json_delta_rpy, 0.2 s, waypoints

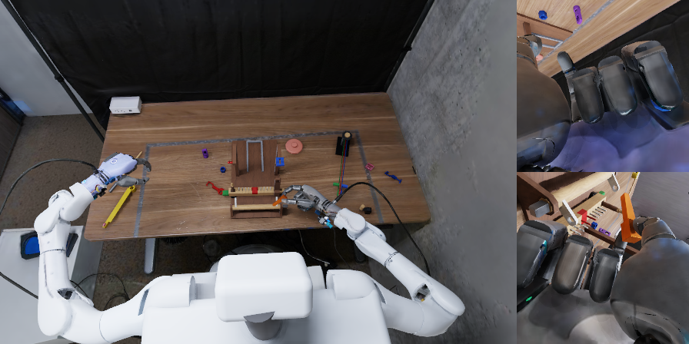R 393 -105 175, -12 96 -26, -88 2 48, 11, tips -56 -156 233, -54 -174 233, -27 -148 136, -6 -149 133, 15 -156 127. L 463 391 274, 19 -39 -90, 96 -14 26, 21, tips -53 156 228, -51 185 228, -23 156 128, -5 159 123, 14 165 116. Camera -113 17 1304, 48 -2 -87, -4 -100 0

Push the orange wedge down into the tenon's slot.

{"right": {"position": {"x": 12.4, "y": -17.6, "z": -4.0}, "rotation": {"roll": -7.5, "pitch": -2.8, "yaw": 4.2}, "grip": 0.00, "thumb": {"thumb_x": -0.1, "thumb_y": 0.1, "thumb_z": 0.1}, "middle": {"middle_x": 0.0, "middle_y": 0.1, "middle_z": 0.1}}, "left": {"position": {"x": 0.8, "y": 7.7, "z": -2.4}, "rotation": {"roll": 0.6, "pitch": 0.5, "yaw": 0.3}, "grip": 0.26, "thumb": {"thumb_x": 0.1, "thumb_y": 0.3, "thumb_z": -0.1}, "index": {"index_x": 0.2, "index_y": -0.4, "index_z": -0.1}, "ring": {"ring_x": 0.1, "ring_y": -0.1, "ring_z": 0.2}}}
